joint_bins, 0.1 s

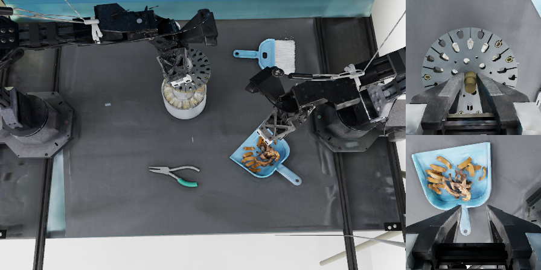R joints 14 -17 37 1 70 66, -61 -226 154, 0 0 -100, 61 -80 0, 29. L joints 11 6 0 0 64 1, 88 16 221, 7 -32 -94, -98 -18 -1, 14. Camera -319 -11 993, 28 -2 -96, -2 -100 1

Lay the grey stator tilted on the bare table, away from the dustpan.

128 128 128 128 128 128 111 130 122 135 127 126 130 0
